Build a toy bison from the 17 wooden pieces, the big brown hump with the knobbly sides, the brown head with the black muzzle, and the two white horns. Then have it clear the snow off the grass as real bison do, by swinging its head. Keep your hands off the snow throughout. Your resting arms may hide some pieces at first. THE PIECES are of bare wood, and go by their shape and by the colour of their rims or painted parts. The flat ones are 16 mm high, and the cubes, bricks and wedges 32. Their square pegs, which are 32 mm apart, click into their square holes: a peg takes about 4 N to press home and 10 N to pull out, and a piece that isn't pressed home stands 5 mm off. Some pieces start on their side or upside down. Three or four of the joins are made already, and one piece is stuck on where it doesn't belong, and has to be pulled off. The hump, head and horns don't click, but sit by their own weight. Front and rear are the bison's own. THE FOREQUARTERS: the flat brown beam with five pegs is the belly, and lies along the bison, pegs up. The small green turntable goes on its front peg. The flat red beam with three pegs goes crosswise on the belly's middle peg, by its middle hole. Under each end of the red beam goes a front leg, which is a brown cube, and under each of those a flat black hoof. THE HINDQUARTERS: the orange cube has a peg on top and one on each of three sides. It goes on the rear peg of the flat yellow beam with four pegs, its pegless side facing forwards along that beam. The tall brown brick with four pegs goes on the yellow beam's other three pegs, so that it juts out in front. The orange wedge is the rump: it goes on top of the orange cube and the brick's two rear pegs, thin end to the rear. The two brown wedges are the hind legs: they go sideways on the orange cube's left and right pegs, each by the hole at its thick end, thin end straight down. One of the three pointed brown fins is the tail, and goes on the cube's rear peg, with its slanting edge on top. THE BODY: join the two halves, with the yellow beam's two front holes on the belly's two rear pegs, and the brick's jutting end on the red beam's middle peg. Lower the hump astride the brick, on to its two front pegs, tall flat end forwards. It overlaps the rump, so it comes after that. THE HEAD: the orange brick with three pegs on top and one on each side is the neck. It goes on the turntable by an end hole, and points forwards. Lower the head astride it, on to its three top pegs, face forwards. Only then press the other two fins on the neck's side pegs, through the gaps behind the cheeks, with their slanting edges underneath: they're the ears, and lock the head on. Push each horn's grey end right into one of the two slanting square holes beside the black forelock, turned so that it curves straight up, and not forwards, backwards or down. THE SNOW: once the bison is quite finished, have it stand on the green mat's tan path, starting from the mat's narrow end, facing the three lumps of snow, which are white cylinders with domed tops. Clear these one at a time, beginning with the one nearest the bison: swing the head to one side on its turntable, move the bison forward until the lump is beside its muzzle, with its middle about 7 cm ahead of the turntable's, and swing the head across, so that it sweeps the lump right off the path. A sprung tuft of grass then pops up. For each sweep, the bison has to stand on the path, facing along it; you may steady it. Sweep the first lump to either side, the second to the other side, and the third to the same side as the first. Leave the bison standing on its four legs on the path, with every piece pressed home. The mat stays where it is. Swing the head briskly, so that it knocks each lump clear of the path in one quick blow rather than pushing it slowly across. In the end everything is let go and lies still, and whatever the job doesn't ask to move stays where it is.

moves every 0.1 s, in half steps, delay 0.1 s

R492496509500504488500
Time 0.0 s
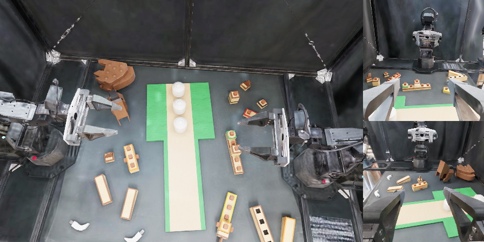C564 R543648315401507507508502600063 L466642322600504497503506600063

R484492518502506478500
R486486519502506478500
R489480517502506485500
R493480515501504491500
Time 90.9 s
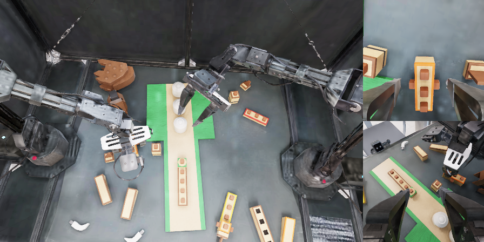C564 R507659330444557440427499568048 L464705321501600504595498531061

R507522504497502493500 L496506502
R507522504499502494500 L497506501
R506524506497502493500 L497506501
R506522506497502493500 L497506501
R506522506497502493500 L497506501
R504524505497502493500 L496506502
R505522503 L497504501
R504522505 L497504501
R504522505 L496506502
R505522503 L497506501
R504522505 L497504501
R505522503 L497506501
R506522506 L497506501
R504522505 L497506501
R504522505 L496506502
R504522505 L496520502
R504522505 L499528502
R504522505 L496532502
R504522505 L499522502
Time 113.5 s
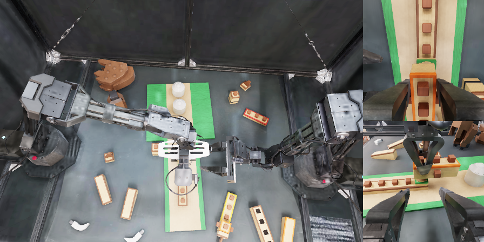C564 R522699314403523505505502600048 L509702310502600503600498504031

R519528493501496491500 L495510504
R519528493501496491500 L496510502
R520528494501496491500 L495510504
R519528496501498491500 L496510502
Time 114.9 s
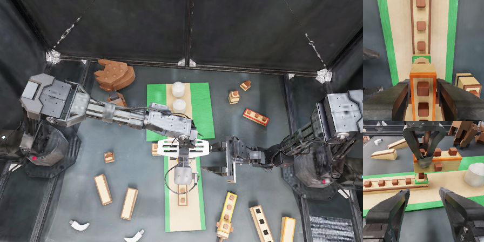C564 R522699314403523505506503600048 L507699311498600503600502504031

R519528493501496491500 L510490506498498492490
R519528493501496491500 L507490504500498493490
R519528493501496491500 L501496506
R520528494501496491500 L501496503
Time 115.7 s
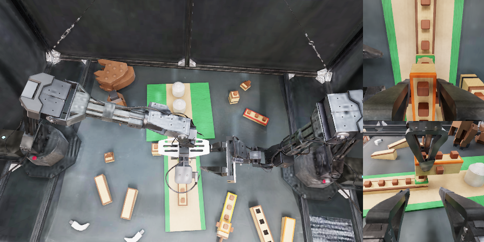C564 R522699314403523505506503600048 L509700311501600503600499505031

R519528493501496491500 L501496498
R519528493501496491500 L500494500
R519528493501496491500 L500494500
R520528494501496491500 L502492501
R520528494501496491500 L502492501
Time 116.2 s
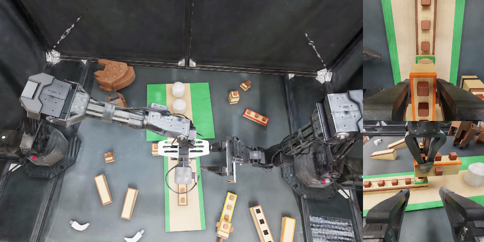C564 R522699314403523505506502600048 L509701311501600503600499505031

R518528494501498491500 L502492501
R519528493501498491500 L502492501
R519528496501498491500 L502492501
R519528493501496491500 L502492501
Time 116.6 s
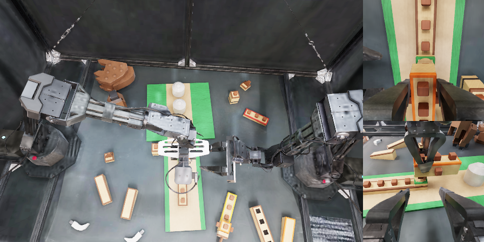C564 R522699314403523505506503600048 L509701311501600503600499505031

R520528491501496491500 L502492501
R519528493501496491500 L502494501
R519528493501496491500 L502494501
R519528493501496491500 L502494501
R519528493501496491500 L502494501
R519528493501496491500 L500494500
R515522495500498493500 L502494501
R514520497500498493500 L500496500
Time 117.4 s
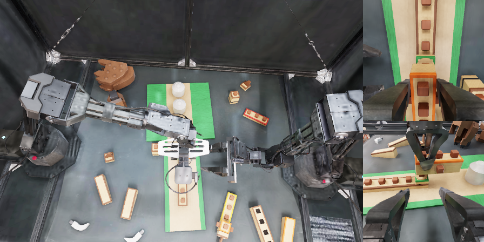C564 R522700313403524504505502600048 L509701311501600503600498505031

R514522497500498493500
R514522497500498493500
R514520497
R514520497499498494500
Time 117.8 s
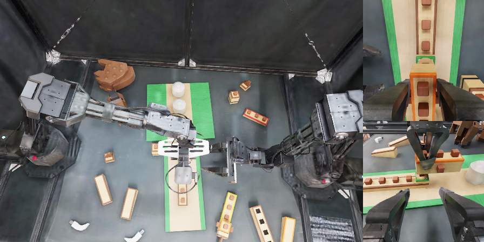C564 R522700313403524504505502600048 L509701311502600503600498505031

R514520500
R513520499
R513522499500500493500
R513520499500500493500
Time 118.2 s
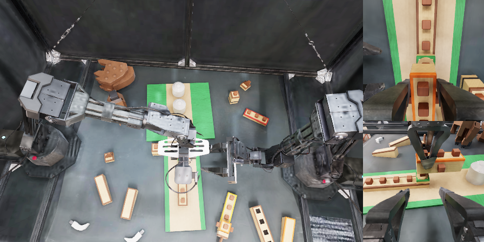C564 R522700313403524504504502600048 L509700311502600503600498505031

R513520499500498493500
R513518499
R513518499
R512516500
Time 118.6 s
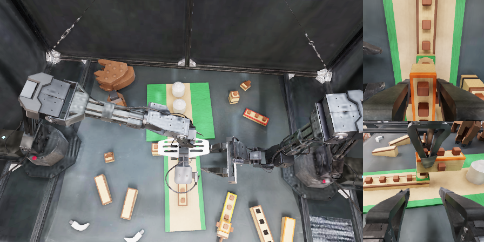C564 R522701313403525503504502600048 L509700311502600503600498505031

R513516499
R513516499 L498504499
R513516499 L496510495501498503490
R513516499 L498510496
R513516499 L498506496
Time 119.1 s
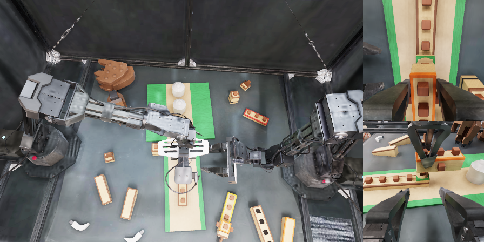C564 R522701313403525503504502600048 L509701311502600503600498506031

R512516500 L499512497
R513516499 L499518497
R513516499 L498520499
R513516499 L500518500
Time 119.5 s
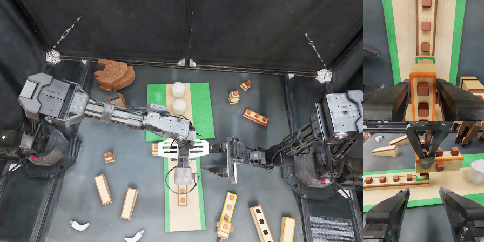C564 R522701313403525503504502600048 L509701311502600503600498506031

R512516500 L500516500
R513516499 L498514499
R513516499 L500514500
R512516500 L498514499
R512516500 L498514499
R513516499 L498514499
R513516499 L498514499
R513516499 L498514499
R512516500 L498514499
R512516500 L500514500
R513516499 L500508500
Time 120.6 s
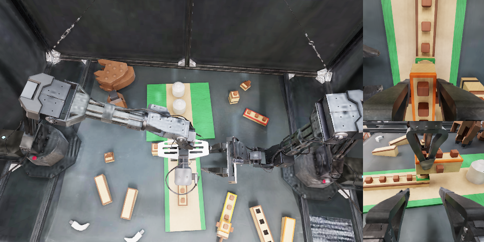C564 R522701313403525503504502600048 L509702311502600503600498506031

R513516499 L498506499
R512516500 L500506500
R513516499 L498506499
R513516499 L500506500
R513516499 L500506500
R513516499 L501506498
R513516499 L498506499
R512516500 L498506499
R513516499 L498506499
R512516500 L498506496
R513516499 L498504496
R513516499 L499504497497500501490
R512516500 L500504496
R512516500 L502504497498502499490
R513516499 L503504499
R513516499 L502504501501500498490
R513516499 L503504502
R512516500 L500504504
R512516500 L497504505502500501490
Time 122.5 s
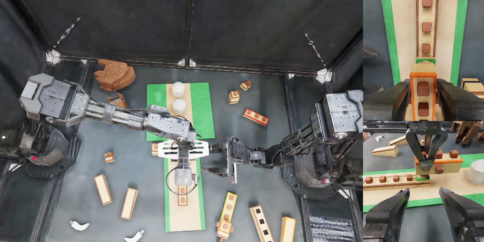C564 R523701313403525503504502600048 L509702310502600503600498506031

R510514499 L495506504
R508514498 L495504504501500503490
R508514498 L493504500
R508514498 L493504500500500504490
R510514499 L494504499
R508512498 L495504497496500502490
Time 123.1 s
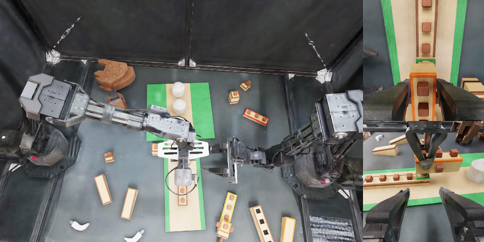C564 R523701313403525503504502600048 L509702310502600504600498506031

R507514500 L500504496
R507512500 L503504495
R507514500 L504504498498500499490
R507514500 L507504500
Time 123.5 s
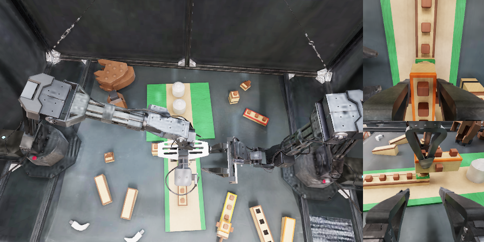C564 R523701313403525503504502600048 L508702310502600503600498506031

R507512500 L505504503501500498490
R507512500 L504504505
R507512500 L502504508503500499490
R507512500 L499504509
R507512500 L496504507502500504490
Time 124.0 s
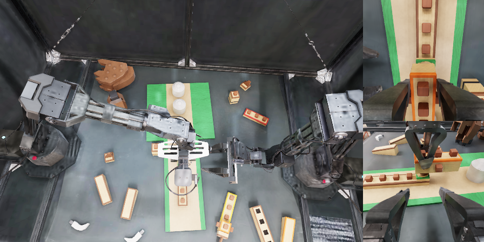C564 R523701313403525503504502600048 L509702310502600503600498506031

R507510500 L493504507
R506506499 L492504505
R503504499 L492504502498500503490
L494506499
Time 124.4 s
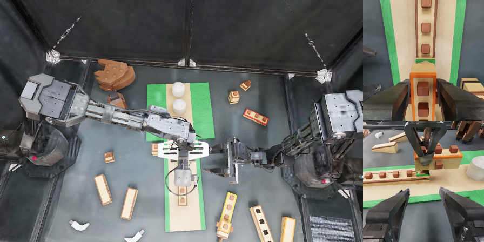C564 R524703313404527503504502600048 L508702310502600504600498505031

L496504495496498502490
L500504496494498501490
L503504495496500500490
L507504497
L506504501499500497490
L502504504501500498490
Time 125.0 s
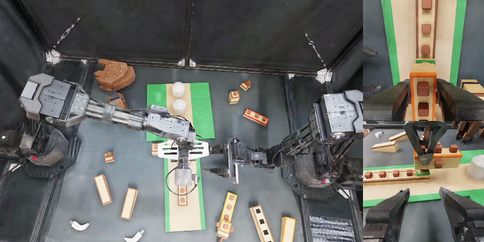C564 R524703313404527503504502600048 L509702310502600502600498506031

L497504505502500501490
L496508507
L497510505
L498510503
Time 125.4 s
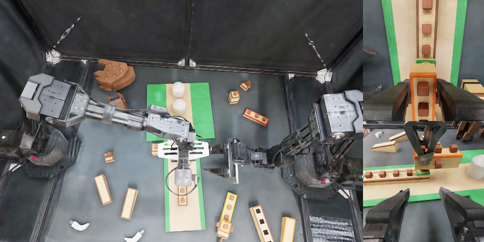C564 R524703313404527503504502600048 L509702310502600503600498506031

L499508506
L499508506
L499510506
L497510505
L497508505
L499508506
L499510506
L497510505
L497510505
L497510505
L497510505
L497510505
L499488506
L499468506
L495450516
L501430529499502494490
L505452522500502493490
L508482514500500493490
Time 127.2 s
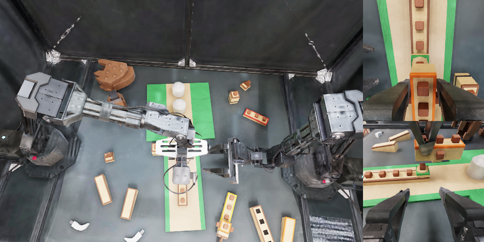C564 R524703313404527503504502600048 L506698311499600503600500505031

L508500505
L504500505
L502504504
L501508503
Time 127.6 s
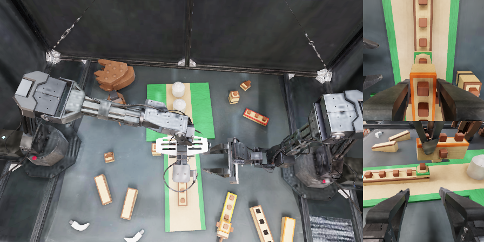C564 R524703313404527503504502600048 L507698312502600503600498505031

L500510500
L500510500
L499514497
L499510497
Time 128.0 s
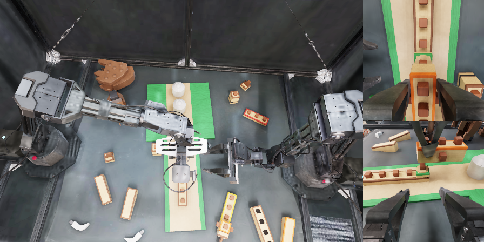C564 R524703313404527503504502600048 L508699312503600503600497505031

L499508497
L498506499
L498504499
L499504497
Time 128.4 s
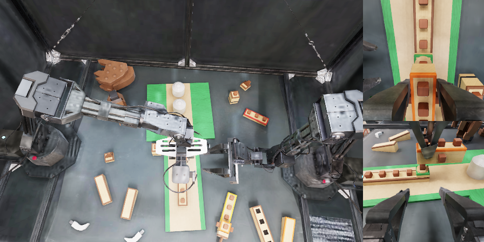C564 R524703313404527503504502600048 L508700311503600503600497505031

L499504497
L500504500
L500504500
L499504502
L499504502
L499504502
L499504502
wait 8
L501504498
L499512494
L500512496
L500508496
L500502496
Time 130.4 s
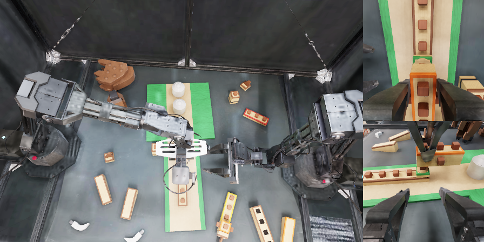C564 R524703313404527503504502600048 L507702311502600503600497505031

L500506496
L500512496
L500510496
L500510496
